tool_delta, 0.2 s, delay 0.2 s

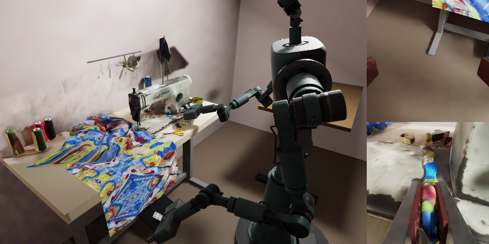R -28 659 1400, -87 34 35, 38 0 93, 9. L -114 811 654, -64 75 18, 29 2 96, 86. Base. Camera 690, 0 45 89, 100 0 0

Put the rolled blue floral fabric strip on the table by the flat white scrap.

R506500488500500500491 L500500500500500500500 B500500500
